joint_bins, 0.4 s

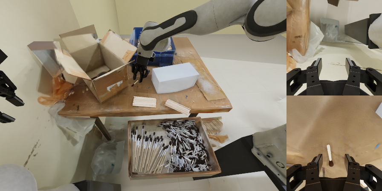R joints 16 62 27 -71 3 125 36, 559 55 34, -29 34 -89, -79 -61 2, 42. L joints 14 -59 -5 -168 -5 108 61, 246 471 287, 0 0 -100, -100 6 0, 46. Camera -5 150 561, 61 -15 -78, -23 -97 0

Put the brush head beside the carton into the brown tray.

129 129 127 130 128 126 129 125 128 128 128 128 128 128 128 138
